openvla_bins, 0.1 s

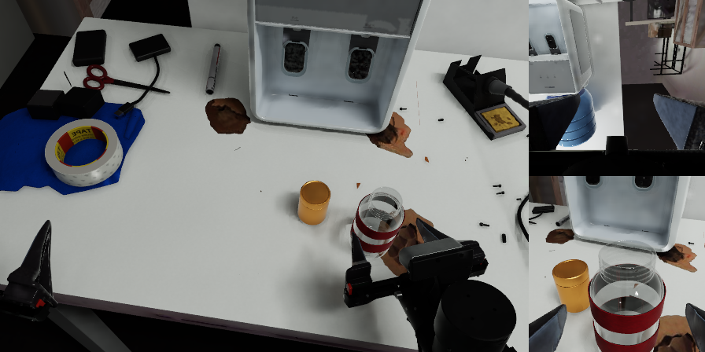R 161 76 586, -21 -63 75, 98 -18 13, 88. L -269 48 467, 21 -80 56, -97 -21 7, 88. Camera 611, 0 -57 -82

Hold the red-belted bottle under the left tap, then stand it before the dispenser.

127 125 132 128 128 128 255 128 128 128 128 128 128 255
